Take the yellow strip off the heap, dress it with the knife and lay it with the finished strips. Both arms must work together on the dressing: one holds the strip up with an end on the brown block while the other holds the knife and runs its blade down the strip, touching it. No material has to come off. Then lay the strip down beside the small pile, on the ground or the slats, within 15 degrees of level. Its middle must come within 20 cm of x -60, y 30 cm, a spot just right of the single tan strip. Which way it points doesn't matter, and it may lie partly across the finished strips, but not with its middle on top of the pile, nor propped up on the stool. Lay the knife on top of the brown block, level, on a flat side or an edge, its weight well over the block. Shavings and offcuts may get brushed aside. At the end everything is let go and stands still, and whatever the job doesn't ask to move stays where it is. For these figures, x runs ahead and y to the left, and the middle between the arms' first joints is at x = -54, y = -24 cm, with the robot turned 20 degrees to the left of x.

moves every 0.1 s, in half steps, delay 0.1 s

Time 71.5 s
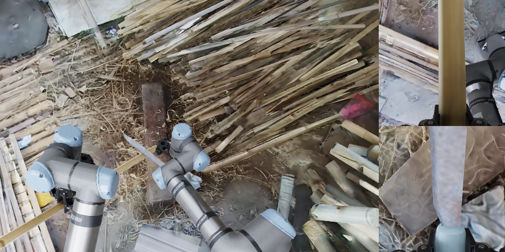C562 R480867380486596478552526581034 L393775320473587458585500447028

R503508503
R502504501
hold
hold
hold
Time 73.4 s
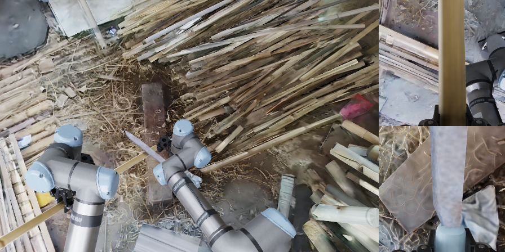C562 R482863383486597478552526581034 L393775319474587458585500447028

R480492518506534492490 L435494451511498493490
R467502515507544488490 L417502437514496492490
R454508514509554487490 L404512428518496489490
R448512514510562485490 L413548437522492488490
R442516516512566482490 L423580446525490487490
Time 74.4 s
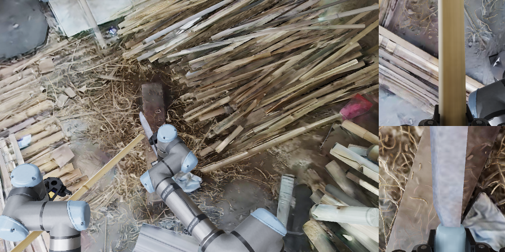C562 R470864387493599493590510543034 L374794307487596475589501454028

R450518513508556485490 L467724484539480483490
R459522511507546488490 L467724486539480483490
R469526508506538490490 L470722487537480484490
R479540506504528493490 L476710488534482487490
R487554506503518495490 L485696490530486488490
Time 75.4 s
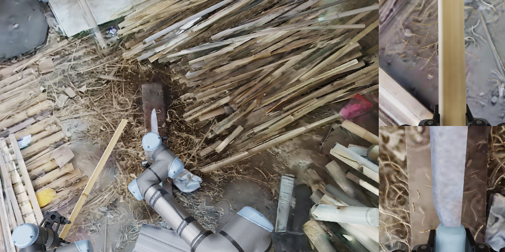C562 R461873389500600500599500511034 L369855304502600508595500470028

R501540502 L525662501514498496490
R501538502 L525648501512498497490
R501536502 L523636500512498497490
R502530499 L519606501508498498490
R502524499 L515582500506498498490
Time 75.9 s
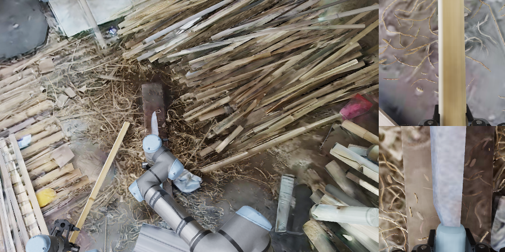C562 R461878389500600500599500511034 L372878305504599515596500472028

R502516499 L510560499
R502512499 L508548500
R502510501 L506540498
R502510501 L504536499
R502508501 L502534499
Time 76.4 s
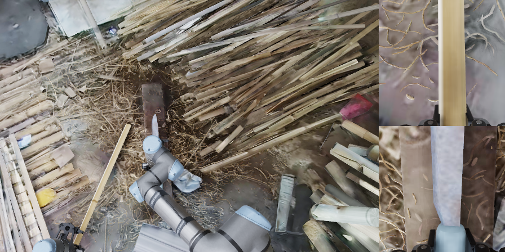C562 R461879389500600500599500511034 L373888305505599516596500472028

R501504502 L502530499
L502522499
L502516499
L500510500
R500496500 L500506500
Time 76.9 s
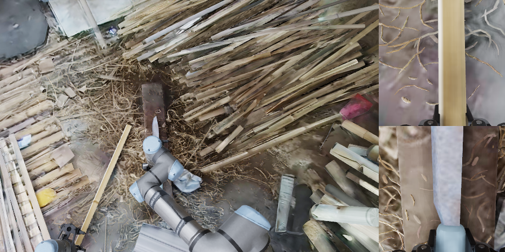C562 R461881389500600500599500511034 L373892305505599517596500472028

R500496500
R500496500
R500496500
R500496500
R500496500
R498496501500500500533 L500500500502500499535
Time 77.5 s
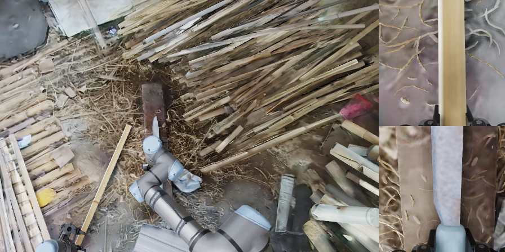C562 R461881389500600500599500510034 L373892305505599517596500472028

R498496501500500500533 L500498500502500499535
R500498500500500500533 L500498500502500499535
R498498501500500500533 L500498500500500500535
R499490498500500500525 L500490500500500500525
R499480498500500500509 L500482500500500500510
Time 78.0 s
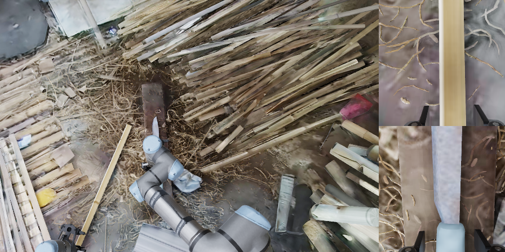C562 R461880389500600500599500510062 L373892305505598517596500472058

R499446498 L500456500
R500416500 L501430502
R514386492 L495392503
R527366486 L491362505
R568368469 L475336513
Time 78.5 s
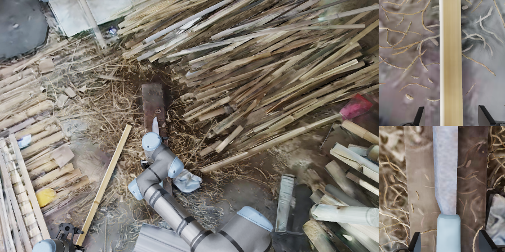C562 R462871389500600500599500510067 L373885305505598517596500472062

R606376455 L460320519
R641388439 L445318527
R665400429 L436320532
R661414430 L437340529
R650426433 L443358528
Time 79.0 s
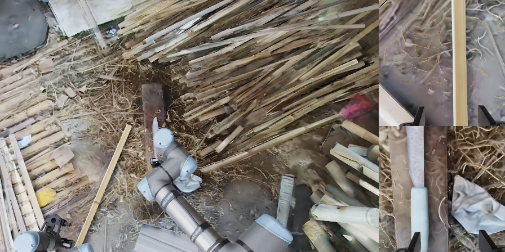C562 R477852383500600500599500510067 L367859308505598517596500472062

R618446446 L456392520
R590460459 L465418518
R559478472 L478448510
R535490484 L488470507
R520498490 L493484504
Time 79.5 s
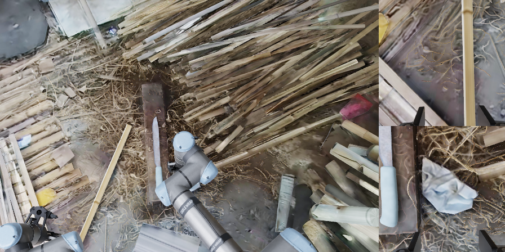C562 R494843375500600500599500510067 L361844311505598517596500472062

R511502495 L497492503
R505504497 L499496502
R503504497
R502504499
hold
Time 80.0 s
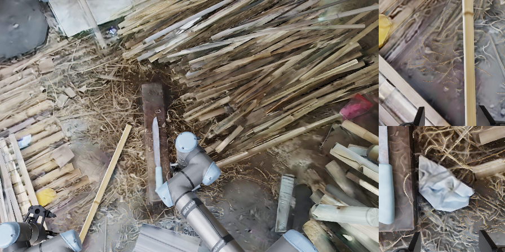C562 R496842374500600500599500510067 L360842312505598517596500472062

hold
hold
hold
hold
hold
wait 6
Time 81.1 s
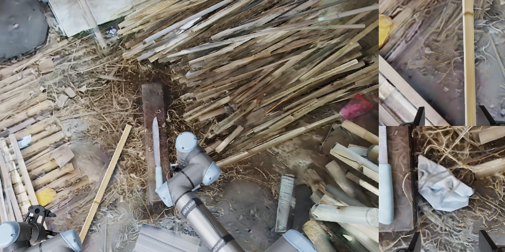C562 R496843374500600500599500510067 L360842312505598517596500472062

hold
hold
hold
hold
hold
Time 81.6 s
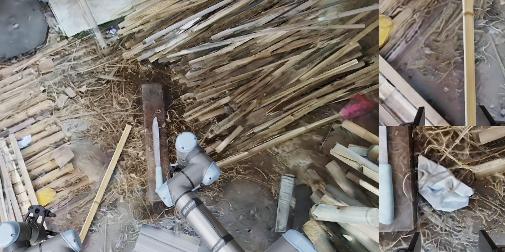C562 R496843375500600500599500510067 L360842312505598517596500472062

done
